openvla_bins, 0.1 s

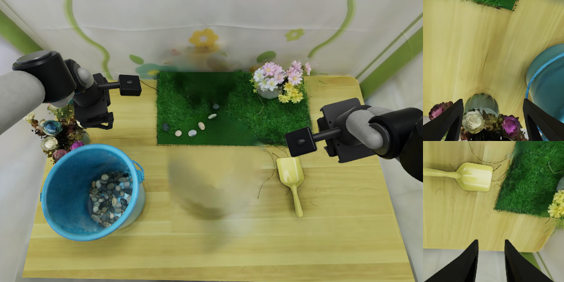R 235 -3 515, 1 18 98, -25 -95 18, 26. L -257 -63 615, 1 37 93, 27 89 -36, 60. Camera 731, -2 -33 -95

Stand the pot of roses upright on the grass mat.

128 128 128 128 128 128 74 118 128 124 129 123 116 191
